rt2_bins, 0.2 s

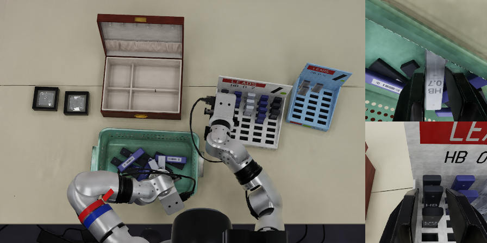R 433 -66 106, 88 -12 -46, -13 -99 1, 29. L 220 99 31, 19 3 -98, -47 88 -6, 19. Camera 1 35 1367, 28 1 -96, 3 -100 0

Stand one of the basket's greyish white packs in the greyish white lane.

0 123 129 142 128 128 129 168 129 128 147 128 126 127 235
